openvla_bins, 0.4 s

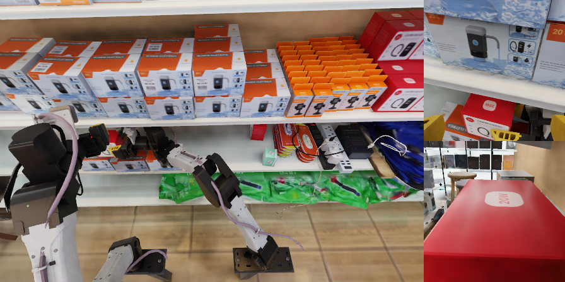R -372 9 757, -100 0 -2, -1 -80 60, 51. L -350 -27 539, -26 -54 80, 96 -22 16, 74. Camera 748, -1 -62 -78

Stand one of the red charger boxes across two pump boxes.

128 128 129 129 129 129 231 128 128 128 128 128 128 200
